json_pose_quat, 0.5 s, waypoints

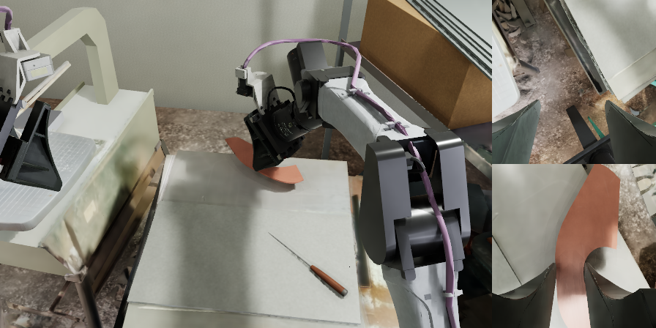R 501 -11 84, 23 65 -73, 88 -46 -13, 29. L 279 266 237, 46 -46 -76, -47 -85 23, 66. Camera -102 -62 666, 71 9 -70, 13 -99 0
{"right": {"position": [0.501, -0.011, 0.084], "rotation": [0.242, -0.807, -0.460, -0.279], "gripper": 0.029}, "left": {"position": [0.279, 0.266, 0.237], "rotation": [0.190, 0.917, -0.197, 0.290], "gripper": 0.066}}

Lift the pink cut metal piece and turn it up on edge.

{"right": {"position": [0.472, -0.024, 0.137], "rotation": [0.394, -0.829, -0.296, -0.263], "gripper": 0.018}, "left": {"position": [0.311, 0.203, 0.221], "rotation": [0.367, 0.883, -0.042, 0.288], "gripper": 0.077}}
